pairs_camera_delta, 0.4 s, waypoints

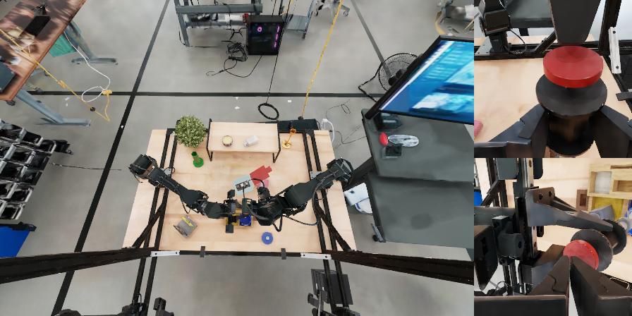R 47 219 746, -63 30 72, 78 28 56, 0. L 40 244 800, 94 17 30, -3 91 -41, 25. Camera 1037, 0 -42 -91

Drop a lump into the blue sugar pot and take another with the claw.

R: position x=+1 y=+8 z=-1 rotation rx=-0.2 ry=+0.0 rz=-0.1 | L: position x=+1 y=+9 z=-1 rotation rx=-0.8 ry=+0.3 rz=-0.6 grip=-15
